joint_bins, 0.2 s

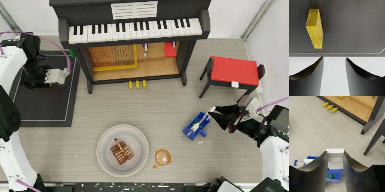R joints -36 71 38 -30 -82 -64, 273 -302 160, 64 76 -13, 77 -64 1, 28. L joints 6 126 107 -69 -10 96, 430 413 74, 1 18 -98, -100 -1 -1, 40. Camera 12 -44 826, 43 -2 -90, 0 -100 2

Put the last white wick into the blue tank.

128 128 127 129 126 129 0 128 129 129 128 128 129 118
